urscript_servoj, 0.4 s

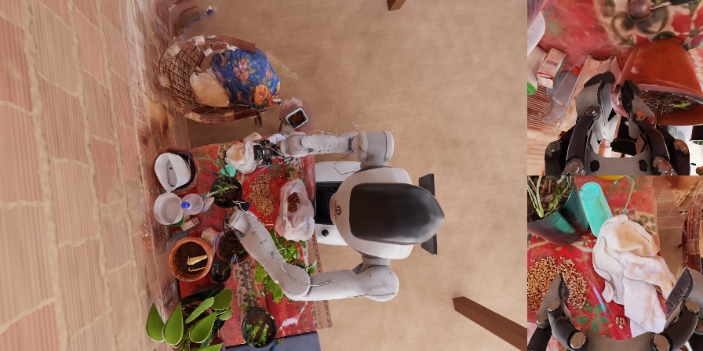R joints -90 -75 91 -126 -75 0 63, 456 -248 177, 80 11 -59, 14 -99 0, 120. L joints -8 -82 26 -59 48 -50 -44, 569 107 131, 32 16 -94, -85 48 -21, 8. Camera 406 -52 1452, 1 -7 -100, -100 -2 0
servoj([-1.5739, -1.3123, 1.5957, -2.1920, -1.3091, 0.0010, 1.0921]) # right
rq_move(0) # right
servoj([-0.1310, -1.4240, 0.4466, -1.0371, 0.8330, -0.8686, -0.7651]) # left
rq_move(238) # left

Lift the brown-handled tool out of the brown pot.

rq_move(155) # right
servoj([-0.2421, -1.3262, 0.4015, -1.2157, 0.6090, -0.8598, -0.9238]) # left
rq_move(255) # left
